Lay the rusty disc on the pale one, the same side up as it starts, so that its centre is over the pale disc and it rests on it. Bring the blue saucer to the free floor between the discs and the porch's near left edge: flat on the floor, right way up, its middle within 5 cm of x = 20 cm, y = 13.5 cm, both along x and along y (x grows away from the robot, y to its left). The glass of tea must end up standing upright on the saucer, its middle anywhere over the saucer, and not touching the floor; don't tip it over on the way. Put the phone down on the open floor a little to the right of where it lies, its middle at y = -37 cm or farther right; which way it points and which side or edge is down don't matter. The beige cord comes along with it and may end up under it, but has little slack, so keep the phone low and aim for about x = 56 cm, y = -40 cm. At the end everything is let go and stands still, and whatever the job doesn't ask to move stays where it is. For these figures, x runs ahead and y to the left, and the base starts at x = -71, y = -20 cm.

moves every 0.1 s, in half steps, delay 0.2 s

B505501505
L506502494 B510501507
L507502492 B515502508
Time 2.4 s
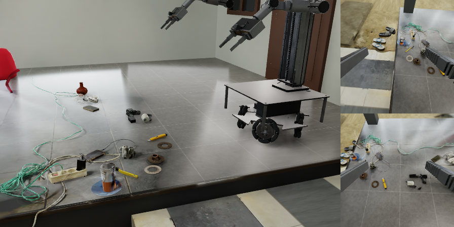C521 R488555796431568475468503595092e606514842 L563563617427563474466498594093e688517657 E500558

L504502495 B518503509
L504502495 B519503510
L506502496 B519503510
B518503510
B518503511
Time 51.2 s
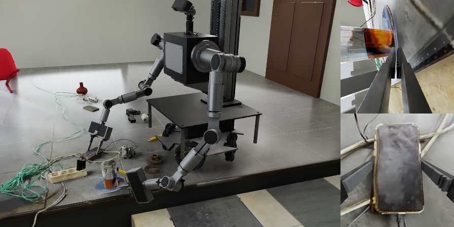C521 R377732679469587461421500562077e460651747 L436730579428544554535590474003e542646546 E500558

R490500513 L529502504502506501498
R491500511 L529502504502506501498
R493500512 L527502503500506500498
R493500512 L528502501500508500498
R491500511 L530502502501508503498
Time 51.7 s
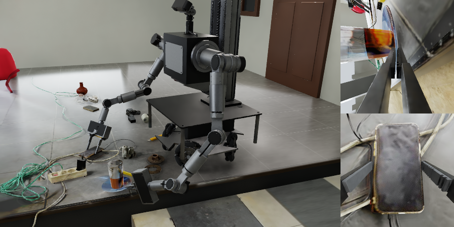C521 R375732682469587461421500562077e459650749 L443730579431543558533590473003e546646544 E500558

R491500511 L528502501501506503498
R493500512 L528502501500506500498
R493500512 L528502501500506500498
R491500511 L530502502502506501498
R493500512 L529502504502506501498
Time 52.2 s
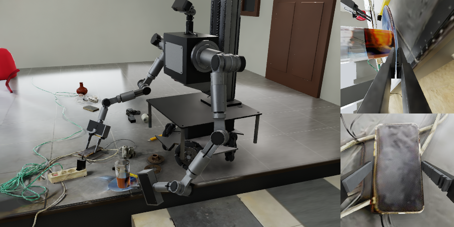C521 R373732685469587461421500562077e458650750 L450730580434542562530591471003e548645542 E500558

R493500512 L527502503500506500498
R493502512 L529502504499506502498
R493502512 L529500504501506503498
R491500511 L529502504502506501498
R491500511 L526502505500506500498
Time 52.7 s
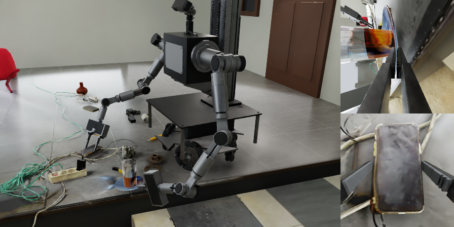C521 R371732689469587461421500561077e457650751 L458730581437541566528591470003e551645540 E500558

R493500512 L526502505500506500498
R492500514 L528502506502506501498
R491500511 L528502506502506501498
R491500511 L528502506500508500498
R491500511 L528502506500508500498
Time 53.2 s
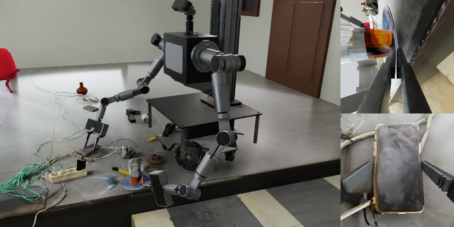C521 R369732692469587461421500561077e455649753 L465731582441539570525592470003e554644539 E500558

R493500512 L527502508500506500498
R493500512 L526502509502506501498
R493500512 L527502508502506501498
R490500513 L527500508500506500498
R491502511 L527502508500508500498
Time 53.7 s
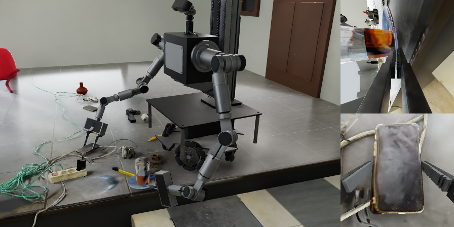C521 R367732695469587461421500561077e454648754 L473731584445539574523592469003e556644538 E500558

R493500512 L527502508500508500498
R493500512 L526500509502506501498
R491500511 L527502508502506501498
R491502511 L527502508500506500498
R493502512 L527502508500506500498
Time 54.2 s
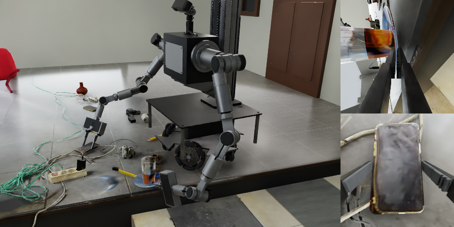C521 R365732698469587460421500561077e452648755 L480731586450538578521592468003e558644537 E500558

R493500512 L529504508500508500498
R492504509 L526502509502508501498
R494508508 L525500509502506501498
R495508507 L527500508500506500498
R496508505 L527502508500506500498
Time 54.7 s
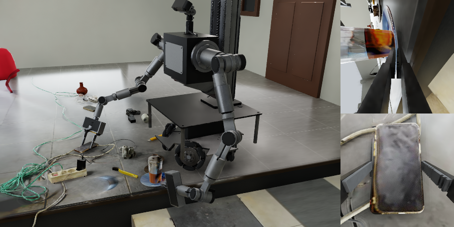C521 R363733700469587460421500561077e451647756 L487731588455537581519593468003e559643537 E500558

R497508503 L526502509501508503498
R497510503 L527502508502508501498
R499510502 L524504506
R500510500 L519508506500504500498
R498506499500500500514 L515512505
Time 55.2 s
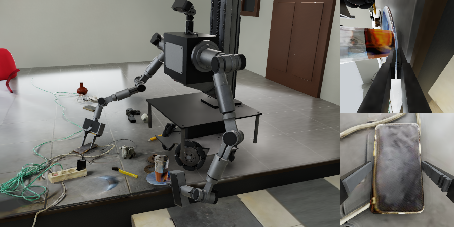C521 R362735701469587460421500561077e450646755 L494731590459536584516593467003e560643537 E500558

L509512504
R500500500500500500510 L507512503
L505514502
L501508503502500501514
L499500502502500501507
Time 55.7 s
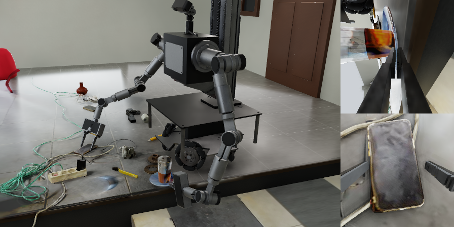C521 R362736701469586460421500561091e449646755 L497734591461536585515593467003e559644538 E500558

R500490500 L499498502500500500506
R500480500 L500498500
R501478503 L507496490
R503478503 L511496481
R505478504 L510494478
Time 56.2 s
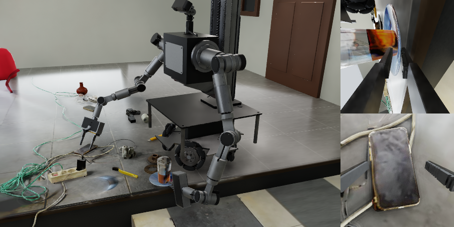C521 R361732701468586460421500561091e450646755 L496733592460535585514594468013e558645539 E500558

R506478507 L511492476
R507478510 L512488479
R507478510 L509484484
R507478510 L507480488500500500505
R505478509 L507478490500500500505
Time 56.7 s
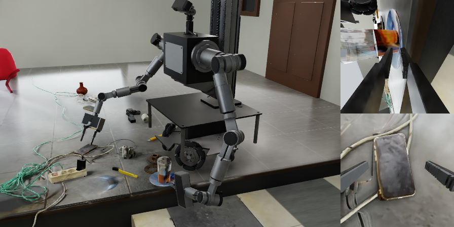C521 R362726702469586460421500561091e452647759 L499730587461534585514594468013e562642535 E500558

R506480507 L507478490498500499506
R508478508 L507478490
R507480510 L507480490
R505482509 L507482490
R502490505 L505492493
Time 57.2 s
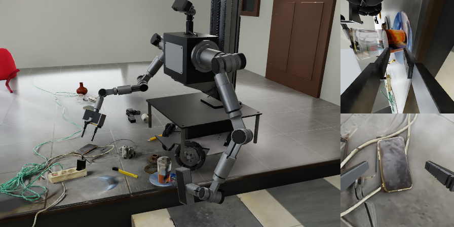C521 R364719704469586460421500561091e453647762 L500723585460534585513594468021e568638530 E500558

hold
hold
hold
hold
hold
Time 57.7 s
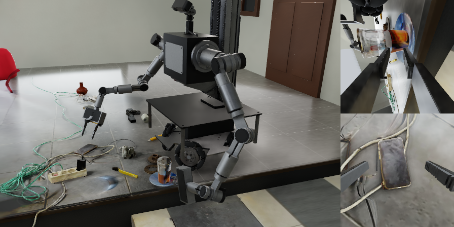C521 R364717705468586460421500561091e454647763 L500721584461535585513594468021e570636528 E500558

hold
hold
hold
hold
hold
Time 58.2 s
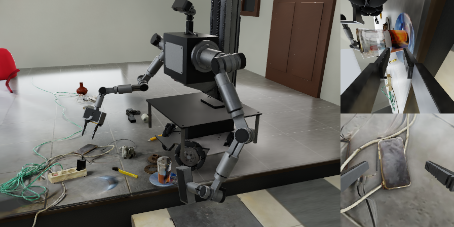C521 R364717705469586460421500561091e454647763 L500721584460535585514594468021e570636528 E500558

hold
hold
hold
hold
hold
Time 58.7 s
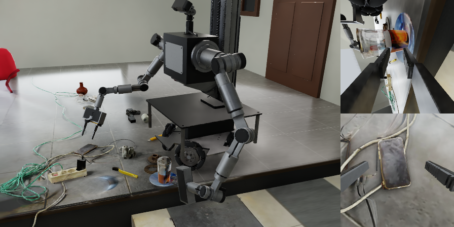C521 R364717705469586460421500561091e454647763 L500721584460535585514594468021e570636528 E500558

done
